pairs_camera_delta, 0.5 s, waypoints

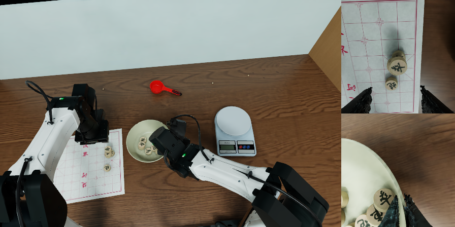R -1 95 767, -14 -20 97, 98 14 17, 8. L -251 94 739, 3 45 89, 99 -11 2, 39. Camera 813, -2 -50 -87

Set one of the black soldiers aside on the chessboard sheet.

R: position x=-1 y=+0 z=+0 rotation rx=-0.1 ry=-0.3 rz=+0.0 grip=-8 | L: position x=+0 y=+18 z=+13 rotation rx=-1.7 ry=-0.8 rz=-0.4 grip=+1
